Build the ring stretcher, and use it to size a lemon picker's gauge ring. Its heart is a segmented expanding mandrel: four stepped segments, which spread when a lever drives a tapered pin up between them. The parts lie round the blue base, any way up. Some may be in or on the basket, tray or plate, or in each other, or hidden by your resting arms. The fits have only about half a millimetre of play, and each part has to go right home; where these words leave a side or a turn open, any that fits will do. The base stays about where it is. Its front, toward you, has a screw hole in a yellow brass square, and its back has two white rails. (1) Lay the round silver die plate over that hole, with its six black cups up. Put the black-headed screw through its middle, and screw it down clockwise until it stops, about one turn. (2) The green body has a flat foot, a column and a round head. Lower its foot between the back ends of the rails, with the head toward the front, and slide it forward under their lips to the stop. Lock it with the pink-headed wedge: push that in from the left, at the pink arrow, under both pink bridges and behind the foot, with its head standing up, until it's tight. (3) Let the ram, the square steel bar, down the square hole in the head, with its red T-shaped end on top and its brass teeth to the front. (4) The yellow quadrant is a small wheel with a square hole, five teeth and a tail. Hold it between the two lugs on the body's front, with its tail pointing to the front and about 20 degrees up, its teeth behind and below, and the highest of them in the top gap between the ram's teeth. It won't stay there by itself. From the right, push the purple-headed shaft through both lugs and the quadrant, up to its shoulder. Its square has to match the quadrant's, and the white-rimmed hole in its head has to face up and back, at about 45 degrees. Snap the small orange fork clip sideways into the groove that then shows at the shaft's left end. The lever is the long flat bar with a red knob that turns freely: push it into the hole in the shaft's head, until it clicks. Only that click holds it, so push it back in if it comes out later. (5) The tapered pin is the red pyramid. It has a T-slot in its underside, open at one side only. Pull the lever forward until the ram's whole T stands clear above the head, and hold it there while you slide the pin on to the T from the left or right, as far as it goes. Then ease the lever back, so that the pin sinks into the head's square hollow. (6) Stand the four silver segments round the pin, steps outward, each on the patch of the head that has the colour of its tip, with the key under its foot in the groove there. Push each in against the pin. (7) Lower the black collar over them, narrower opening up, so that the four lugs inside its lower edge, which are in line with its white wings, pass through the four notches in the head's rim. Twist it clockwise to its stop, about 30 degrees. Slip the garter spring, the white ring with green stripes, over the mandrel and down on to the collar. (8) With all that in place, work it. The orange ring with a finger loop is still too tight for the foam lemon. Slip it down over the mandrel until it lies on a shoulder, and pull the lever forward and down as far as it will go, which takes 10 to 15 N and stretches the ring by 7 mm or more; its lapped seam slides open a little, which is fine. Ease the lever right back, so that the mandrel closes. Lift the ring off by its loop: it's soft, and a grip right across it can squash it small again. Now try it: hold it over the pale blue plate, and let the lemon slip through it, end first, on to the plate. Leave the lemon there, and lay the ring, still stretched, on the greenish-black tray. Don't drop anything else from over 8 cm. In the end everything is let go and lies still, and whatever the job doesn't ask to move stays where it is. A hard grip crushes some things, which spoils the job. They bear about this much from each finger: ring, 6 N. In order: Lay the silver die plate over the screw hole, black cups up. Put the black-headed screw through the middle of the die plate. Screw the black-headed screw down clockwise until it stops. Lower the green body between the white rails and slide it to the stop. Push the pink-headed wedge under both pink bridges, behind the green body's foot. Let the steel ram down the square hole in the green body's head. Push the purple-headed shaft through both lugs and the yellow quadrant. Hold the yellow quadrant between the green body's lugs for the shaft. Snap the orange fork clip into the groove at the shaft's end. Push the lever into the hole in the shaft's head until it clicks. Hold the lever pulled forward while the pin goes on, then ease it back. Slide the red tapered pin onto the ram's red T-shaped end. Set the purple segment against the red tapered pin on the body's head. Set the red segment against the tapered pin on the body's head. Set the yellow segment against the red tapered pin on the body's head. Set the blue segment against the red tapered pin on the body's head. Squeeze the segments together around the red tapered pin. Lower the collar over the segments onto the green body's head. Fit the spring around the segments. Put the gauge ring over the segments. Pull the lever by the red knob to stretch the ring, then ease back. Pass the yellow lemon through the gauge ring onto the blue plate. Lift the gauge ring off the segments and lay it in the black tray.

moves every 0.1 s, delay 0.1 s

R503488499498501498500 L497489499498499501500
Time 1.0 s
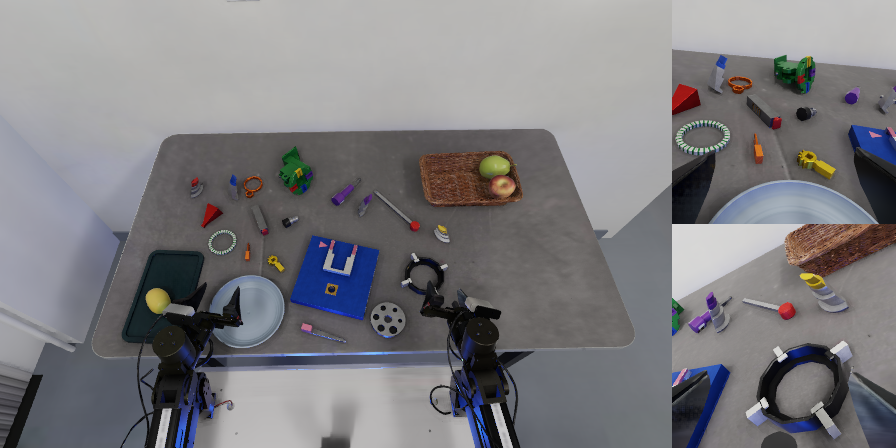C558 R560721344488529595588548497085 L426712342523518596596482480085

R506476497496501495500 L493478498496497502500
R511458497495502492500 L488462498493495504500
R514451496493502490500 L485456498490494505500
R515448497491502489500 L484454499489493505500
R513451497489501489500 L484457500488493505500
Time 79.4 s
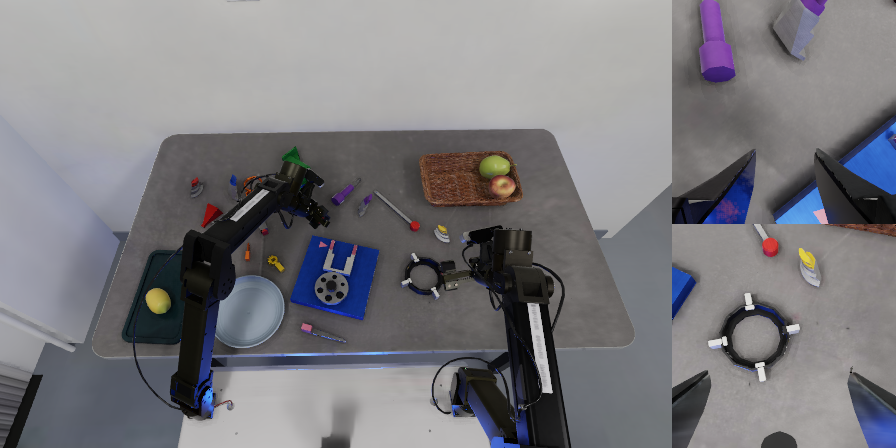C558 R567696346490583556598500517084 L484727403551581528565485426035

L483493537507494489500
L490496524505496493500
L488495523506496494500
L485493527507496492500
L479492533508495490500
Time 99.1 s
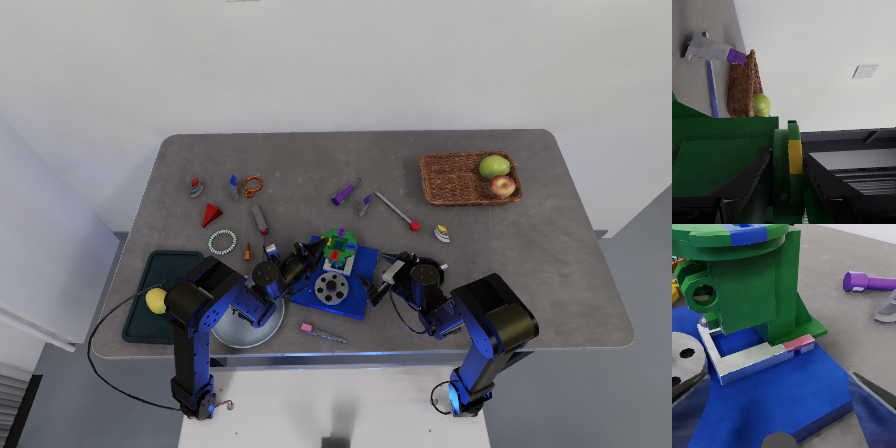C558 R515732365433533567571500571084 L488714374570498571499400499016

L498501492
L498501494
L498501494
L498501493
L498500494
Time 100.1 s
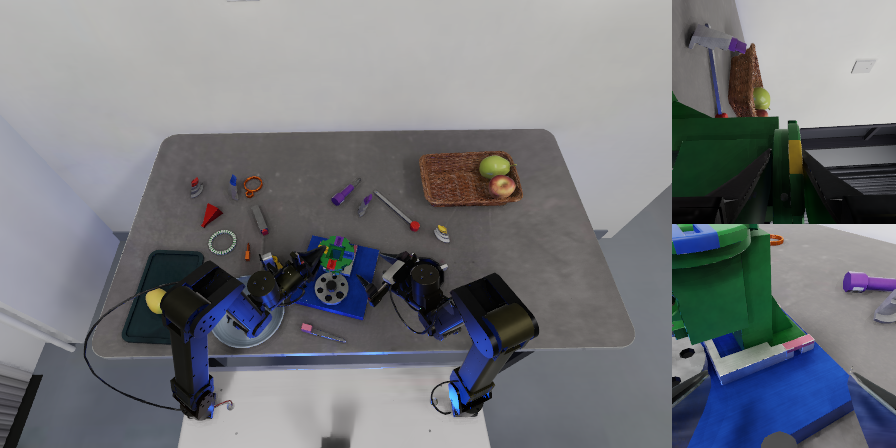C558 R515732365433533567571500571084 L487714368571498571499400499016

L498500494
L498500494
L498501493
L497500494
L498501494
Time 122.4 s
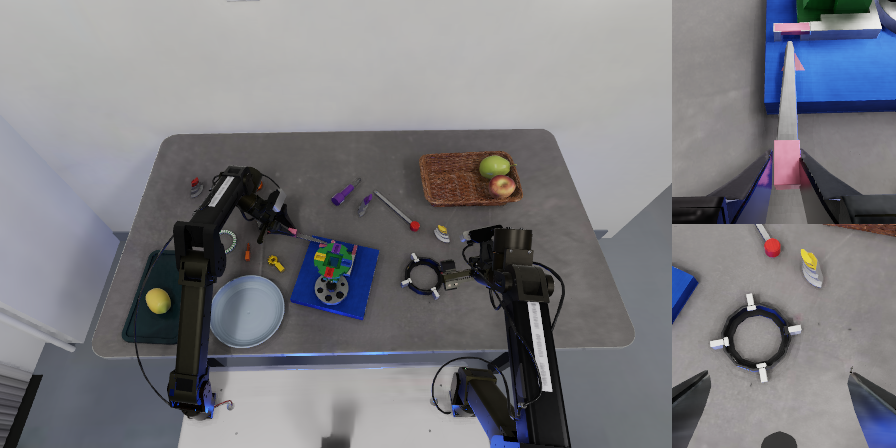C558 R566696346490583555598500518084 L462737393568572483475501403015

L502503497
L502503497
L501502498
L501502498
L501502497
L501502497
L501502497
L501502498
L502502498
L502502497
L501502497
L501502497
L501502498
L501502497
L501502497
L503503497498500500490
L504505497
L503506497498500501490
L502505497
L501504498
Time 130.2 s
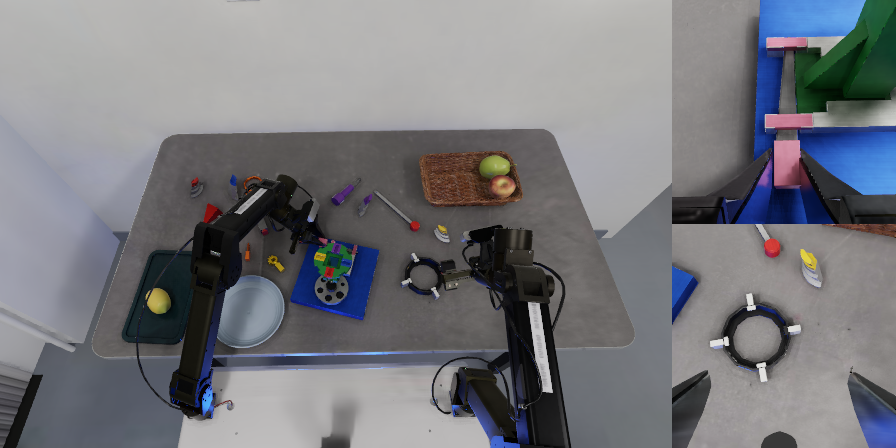C558 R566696346490583555598500518084 L484739386567572482475499403015

L510496497499501496490
L512494496499501494490
L514493496499501493490
L516491496498501492490
L518489495498501491490
L519488494497501490490
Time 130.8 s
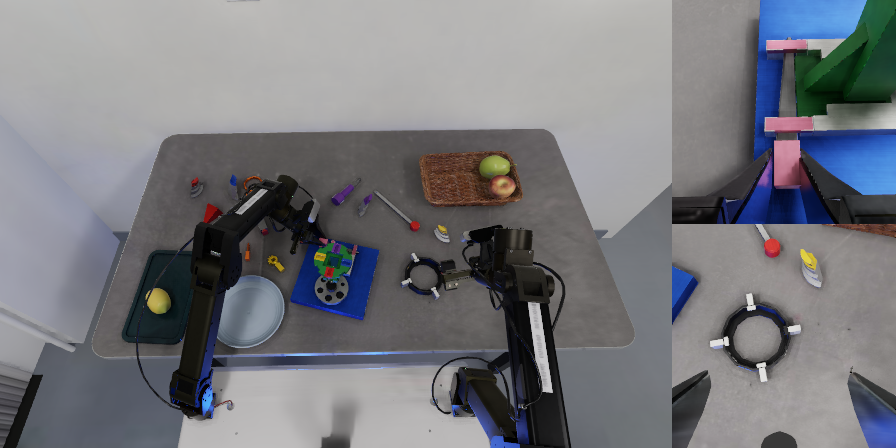C558 R566696346490583555598500518084 L485739386567572482475499403015

L521486494497502488490
L523484493497502487490
L524483493497502486490
L525482493497502486490
L526481492497502485490
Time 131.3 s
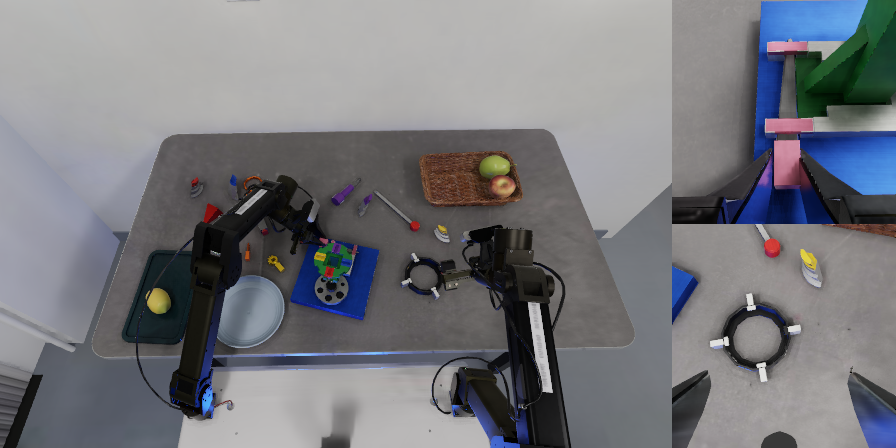C558 R566696346490583555598500518084 L485739386568571482475499403015

L526481492497502486490
L526481493497503486490
L526481492497503486490
L526481492497503486490
L526481492497503486490
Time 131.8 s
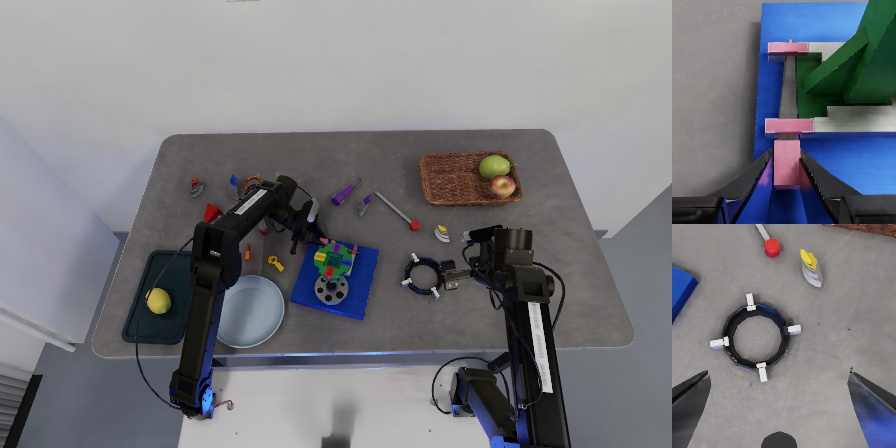C558 R566696346490583555598500518084 L485739386569570482476499403015

L526481492497503486490
L526481492497503486490
L526481492497503486490
L522485493497502489490
L518488494498502491490
L515491494498502493490
L512493495498501494490
L510495495498501495490
L508497496499501496490
L506499496499501498490
L504500497499501499490
L502502497
L502502497499501500514
L502501497499500500511
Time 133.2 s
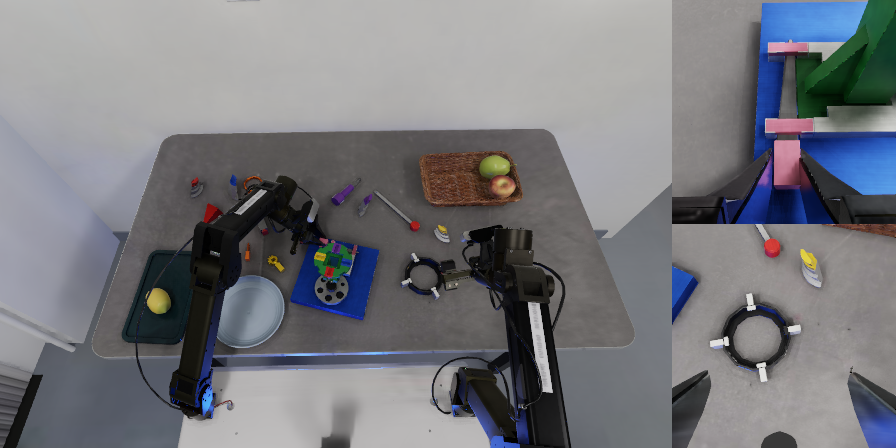C558 R566696346490583555598500518084 L485739386569570482476499403015

L502501497499500500508
L503499500
L503498502
L503498502
L502498502
L502498502
L502498502
L503498502
L503498502
L502498502
L502498502
L502498502
L502498502
L502498502
L502498502
L502498502
L502498502
L501499501
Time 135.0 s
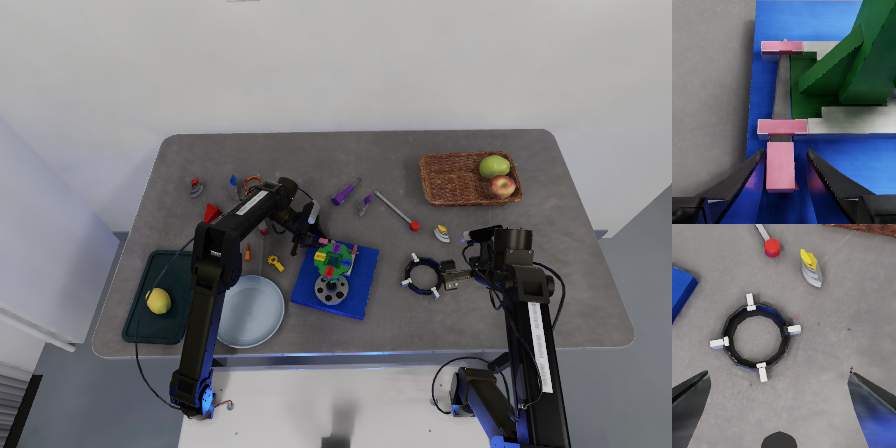C558 R566696346490583555598500518084 L485740385568570481475497403025

hold
hold
hold
L501499500500500499475
L501499500500500499475
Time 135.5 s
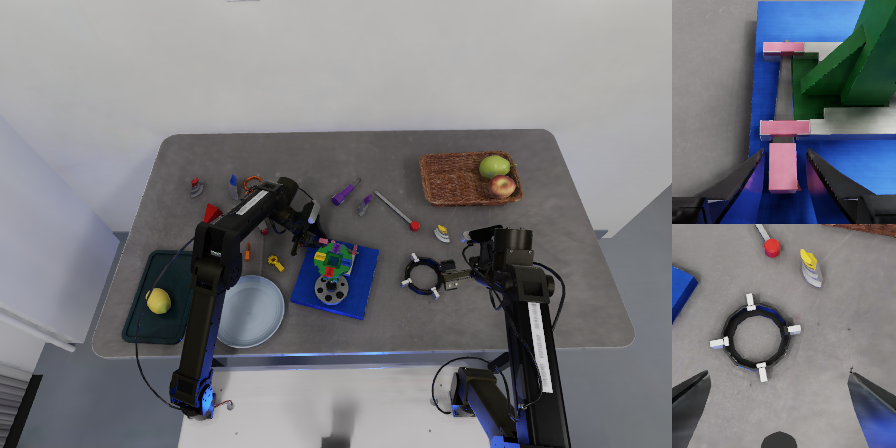C558 R566696346490583555598500518084 L485740386569570482475499403020

L500499498498500500486
L500499498498500500486
L500499498499500500486
L500499498
L500500498
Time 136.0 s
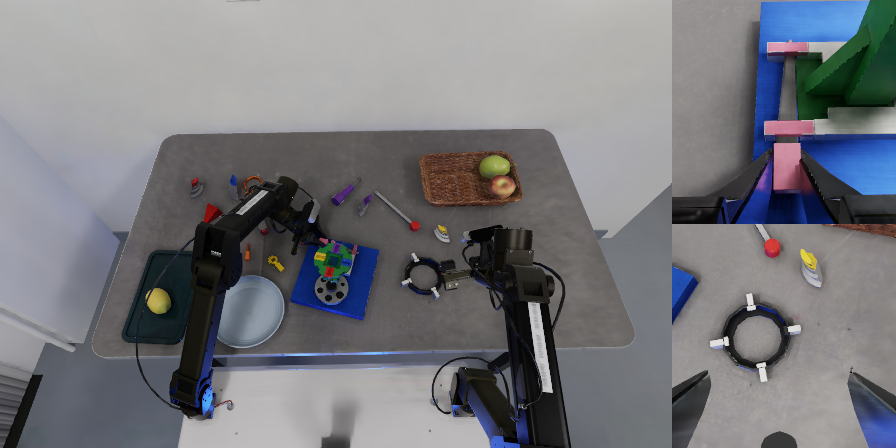C558 R566696346490583555598500518084 L485740386569570482475499403015

L500500498
L500499498
L500499498
L500500498
L500500498
L500499498
L500499498
L500499498
L500500498
L500499498
L500499498
L500500498
L500500498
L500500498
L500499498
L500500498
L500500498
L500499498
L500500498
L500500498
L500499498
L500500498
L500500498
L502498497498500498490
L504496497498501497490
L507494496498501495490
L509491495497501494490
L512489494497501492490
L515487493496501490490
L517484493496501488490
L520482492495502487490
L522480491495502486490
L525477490495502484490
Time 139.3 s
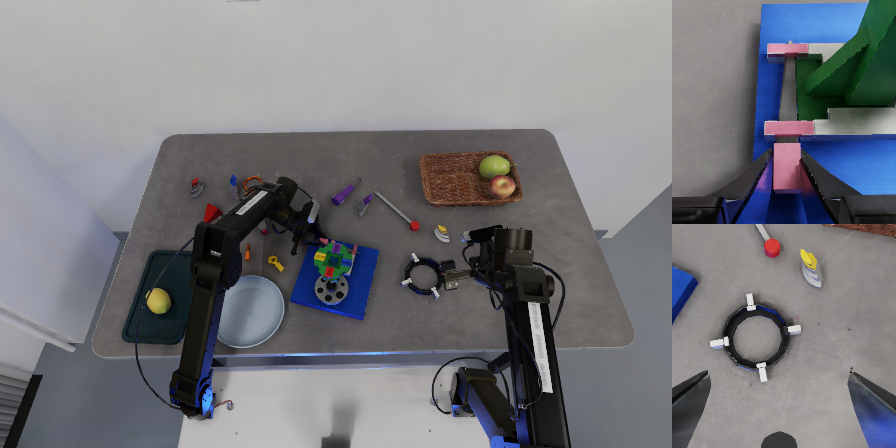C558 R566696346490583555598500518084 L485740386570569482476499403015

L527475489494502482490
L530473489494503481490
L532470488494503480490
L535468487494503479490
L536467487494504478490
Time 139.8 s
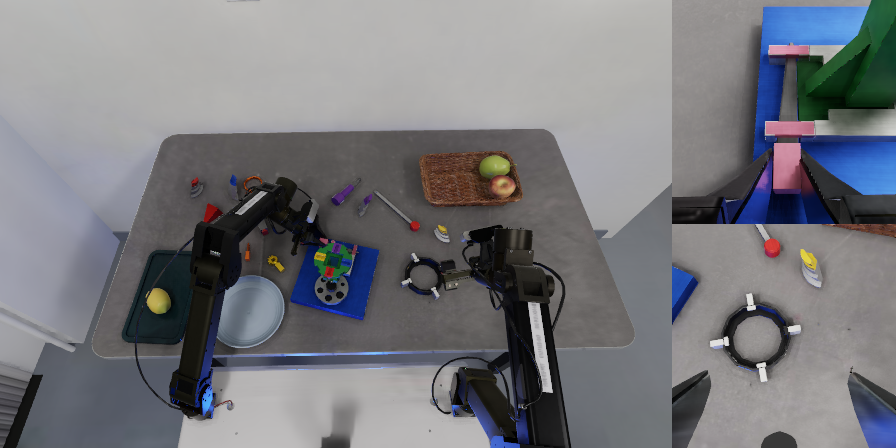C558 R566696346490583555598500518084 L486740386571568482477498403015

L537466486494504478490
L536466486495505478490
L536466487495505478490
L536466486495505478490
L536466486495505478490
L536466487496505478490
L536466486496505478490
L536466487496505479490
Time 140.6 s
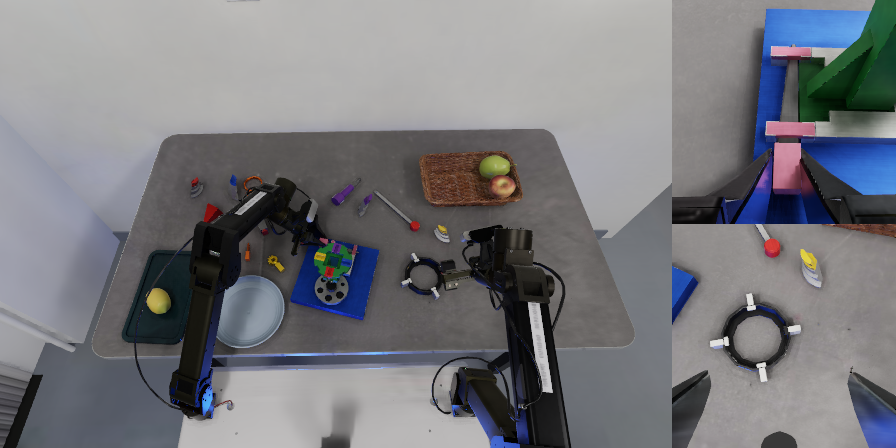C558 R566696346490583555598500518084 L486740386572567482478497402015

L536466486495505479490
L536466486495506479490
L532471488496505481490
L528475489496504484490
L523480490497504487490
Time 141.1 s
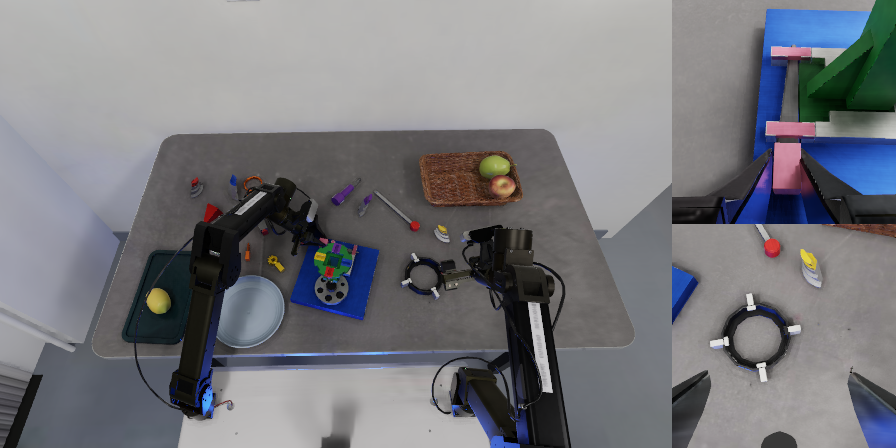C558 R566696346490583555598500518084 L486740386572567482478497402015

L519484492498503489490
L519485492498503490490
L516488493498503491490
L513491494498502493490
L511492494499502494490
L509494495499501496490
L509495495498501496490
L507497496498501497490
L505499496499501498490
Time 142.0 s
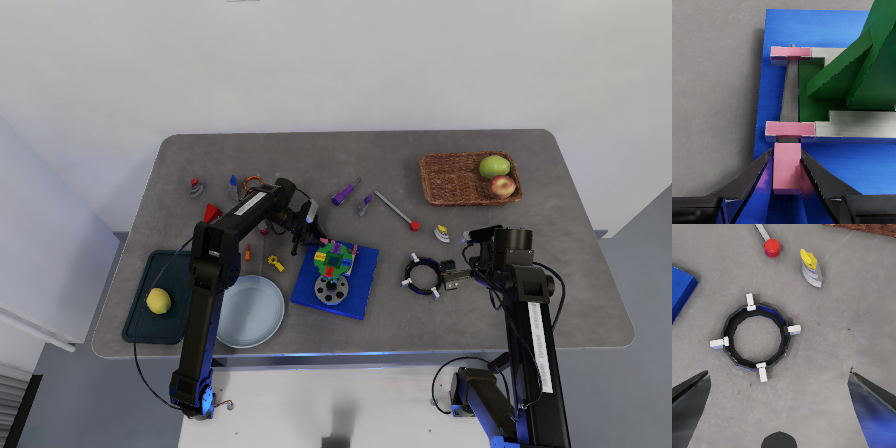C558 R566696346490583555598500518084 L486740386572567482478498402015

L503501497499501499490
L503501497
L503500497499501499514
L503500497499500499511
L503500497499500499509
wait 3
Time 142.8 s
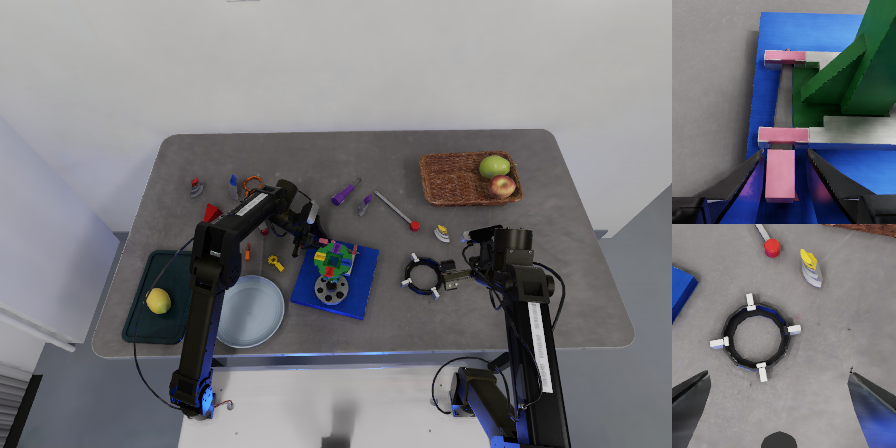C558 R566696346490583555598500518084 L486740385573566481478496403025

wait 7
L496495502
L491489503
L484481504
L479476505500501501500
L480480504503503503500
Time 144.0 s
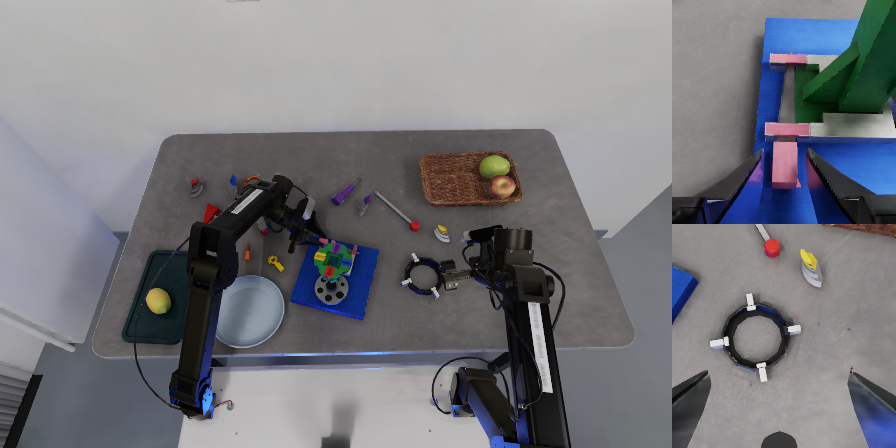C558 R566696346490583555598500518084 L483735386573566482478497402025

L483487501506504505500
L487497500511506508510
L490500501514508510510
L491502502516509511510
L490502503516509511505
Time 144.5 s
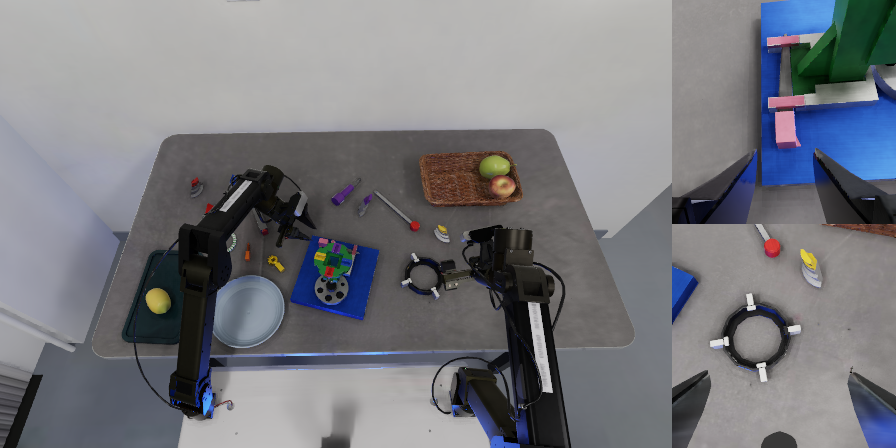C558 R566696346490583555598500518084 L476730388564575487471508405035

L489502505516509511500
L489502506516509512500
L488506506516509512500
L488509506516509512500
L488512508516509513500
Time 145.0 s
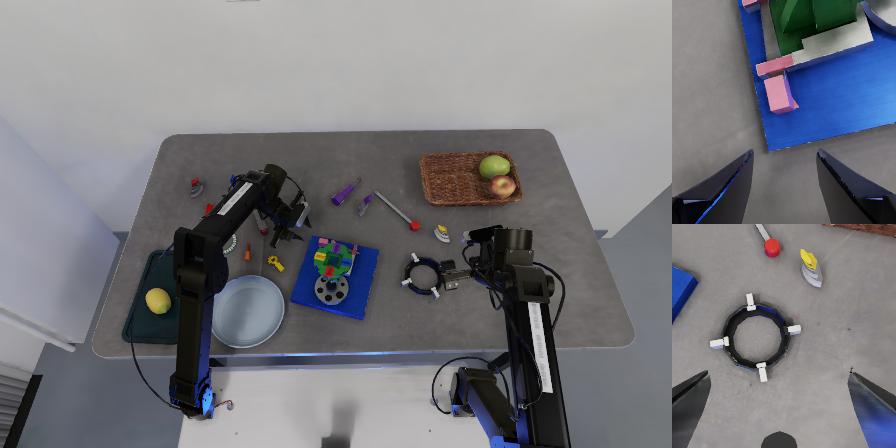C558 R566696346490583555598500518084 L471732389548587499455524414038

L488513509516509513500
L487512509516509513500
L486511509516508513500
L486509510516508514500
L486508510516508514500
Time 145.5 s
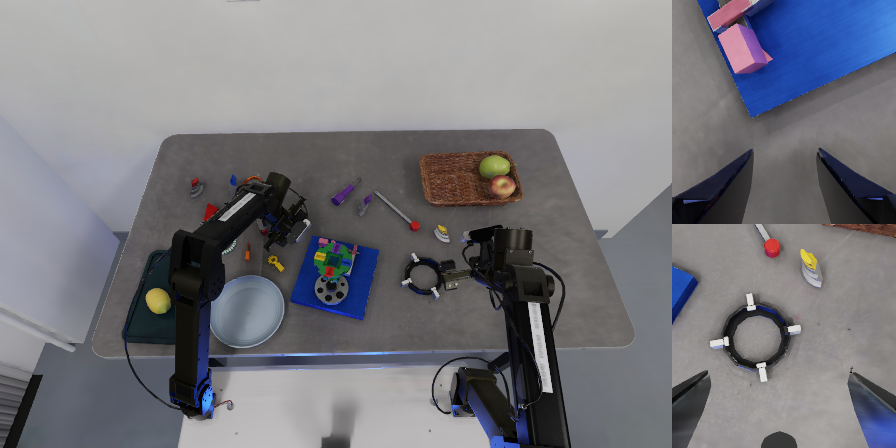C558 R566696346490583555598500518084 L465737392530594515439531427038

L486506509515508514500
L485505509515508515500
L484504508515507515500
L484502508514507516500
L483500507514507516500
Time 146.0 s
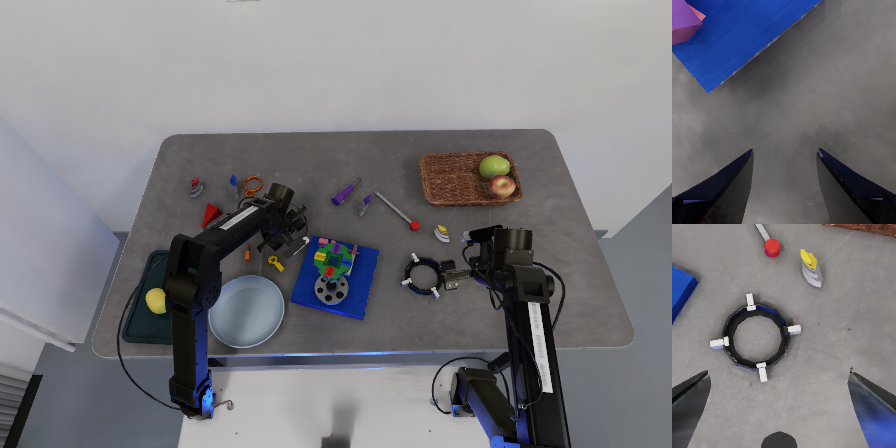C558 R566696346490583555598500518084 L459741394511594533424529442038

L482499507514506516500
L482497505514505517500
L482496505514505517500
L482494503513505517500
L482493502511504516500
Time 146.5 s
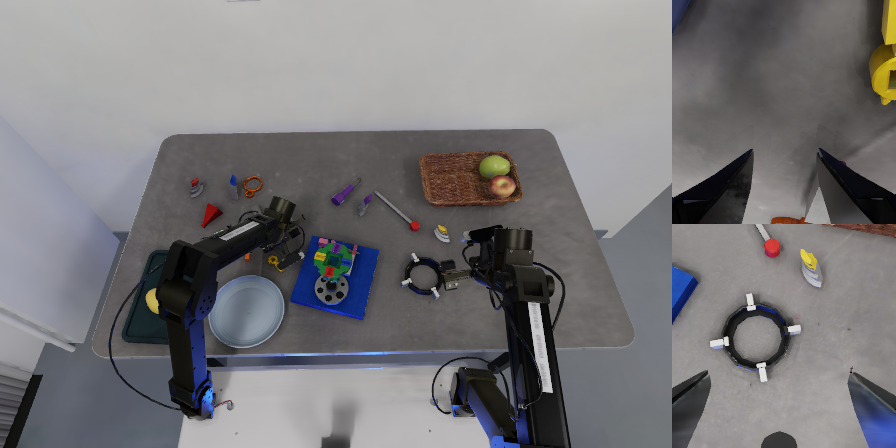C558 R566696346490583555598500518084 L451741394492586550413518455038

L487493502509502512500
L489494502507501510500
L490494501506501509500
L491494500505501509500
L492495500505501508500
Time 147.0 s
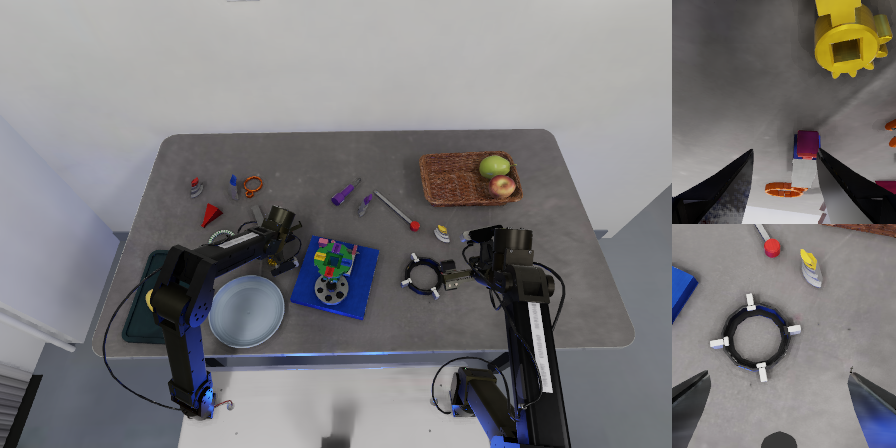C558 R566696346490583555598500518084 L445739394480578559409508459038

L493495500505501507500
L493495500504501506500
L493495500504500506500
L495496500503500504500
L497498501502500503500
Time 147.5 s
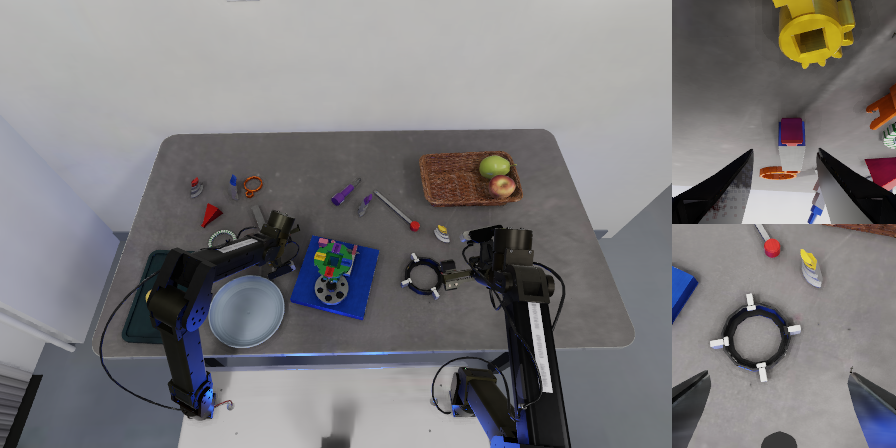C558 R566696346490583555598500518084 L443737393475573563408502461038

L498498502
L498498501
L499499501
L499499501
L498498501
L498498501
L499499501
hold
L498498501
L498498501
L499498501
hold
L498499501
L498499501
L499498501
L499498501
L498499501
L498499501
L499499501
hold
L498498501
L498499501
hold
L496503506
L492507512
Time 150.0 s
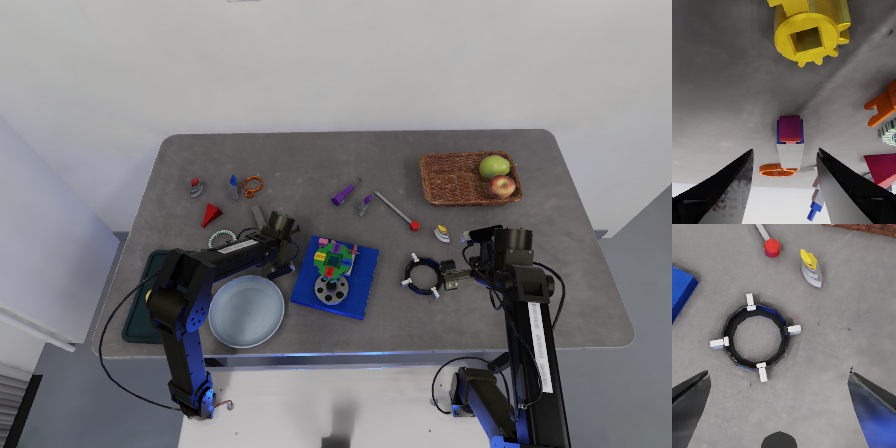C558 R566696346490583555598500518084 L442737393474572564408502461038

L490512516501499502500
L490513518
L493513517
L493513516
L495511513
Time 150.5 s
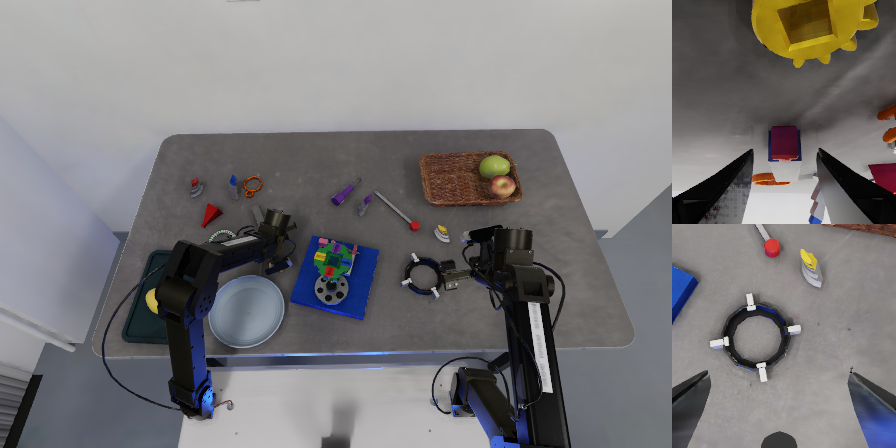C558 R566696346490583555598500518084 L439743400472572564408501460038

L496508510
L498504506
L499502503
L500501502501500501461
L500501502500500501461
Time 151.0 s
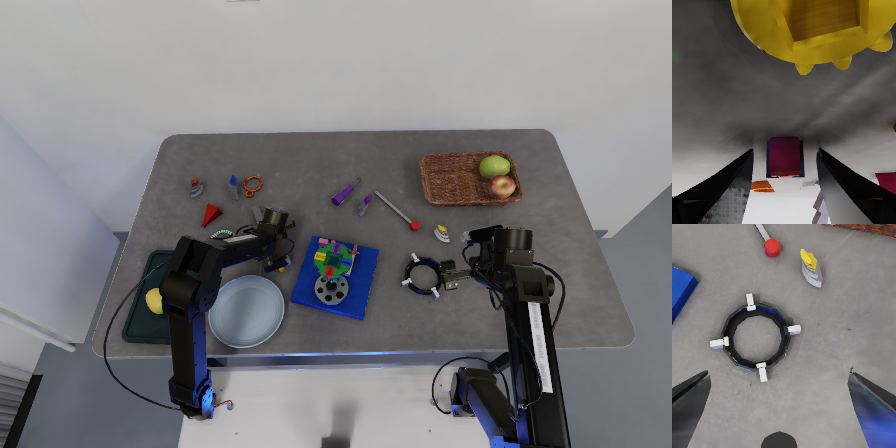C558 R566696346490583555598500518084 L438745402473571565408501460031

L499501501500500501475
L499501501500500501478
L499501501500500501478
L499501501500500501478
L499494501
L499487501
L499477501
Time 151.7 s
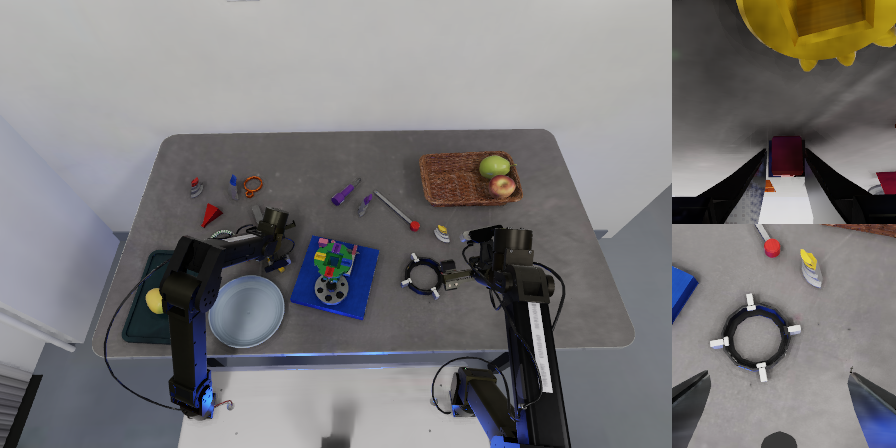C558 R566696346490583555598500518084 L438745402473572564408500460022

L499467503
L498466506504498501490
L498471508506498501490
L497481507505498501490
L497487507505498502490
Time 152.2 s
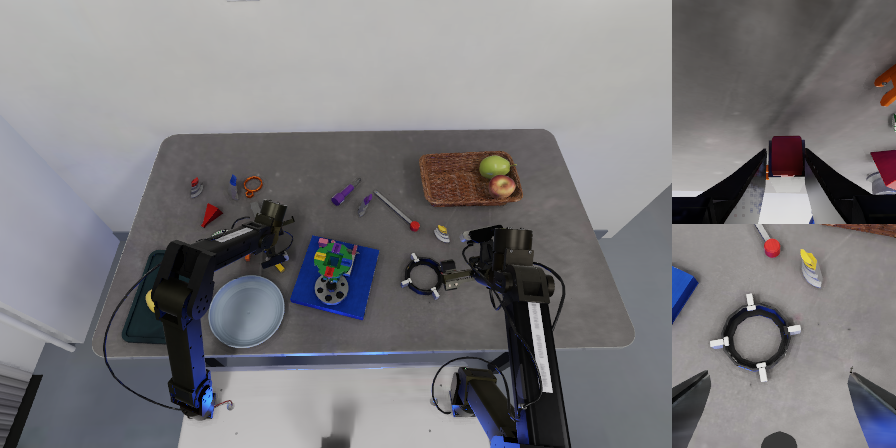C558 R566696346490583555598500518084 L438738401474574562408499462022

L497487508505498501490
L498486509506498501490
L498486509506498501490
L498486509506498501490
L498486509506498501490
L498486509506498501490
L497488508505498501490
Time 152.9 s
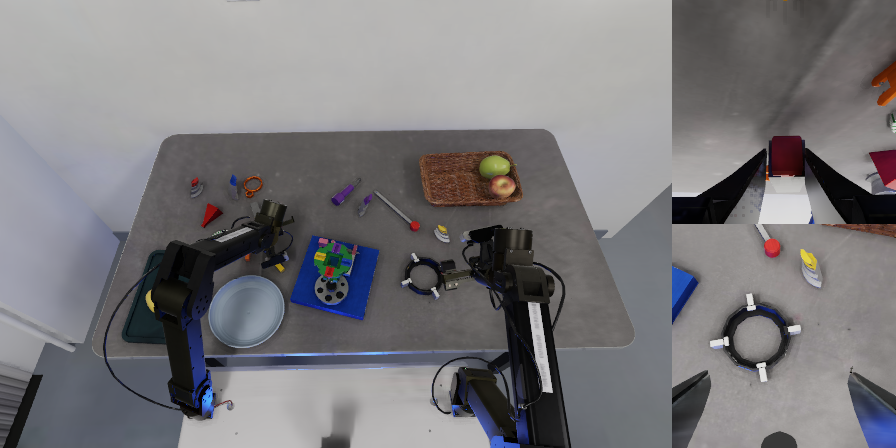C558 R566696346490583555598500518084 L438738401474574562408499462022

L498491505504498501490
L499496502
L499498501
L499498501
L498498501
L498498501
hold
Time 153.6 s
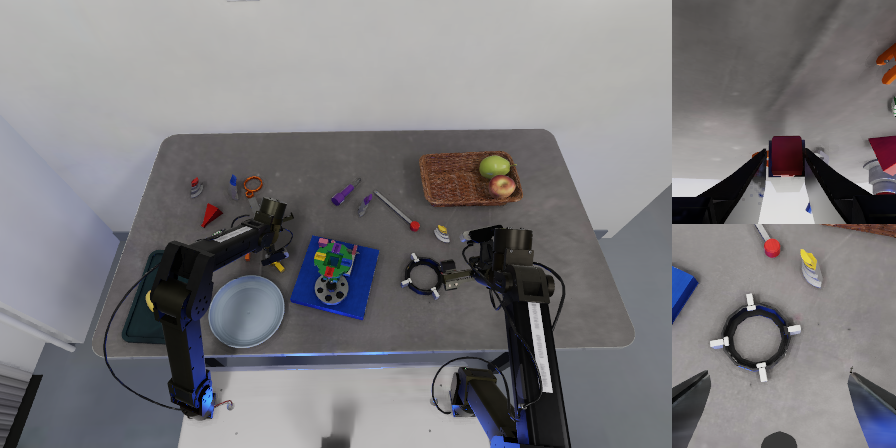C558 R566696346490583555598500518084 L437735402472572564408500460022

hold
hold
R492500503497502501500 L506495500499500496490
R484500507494504501500 L513492500498500492490
R475500509492507500500 L522487499496500486490
R470500509491509499500 L527485497494500482490
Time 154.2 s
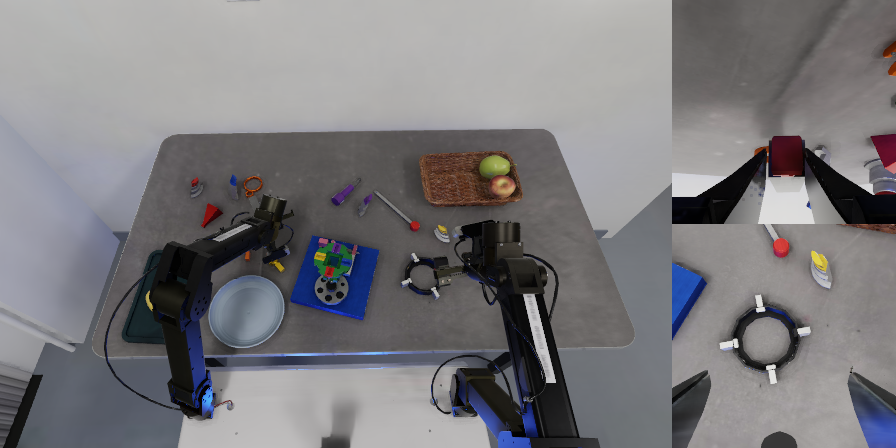C558 R561696348490585552598501518084 L439733403475573563409504459022

R477500506493508499500 L522489495494500485490
R477500505495509498500 L519490493494499486490
R472499504497508497500 L520489491493499486490
R470499504497508497500 L521488491493499486490
R471498502499508496500 L521486490493499485490
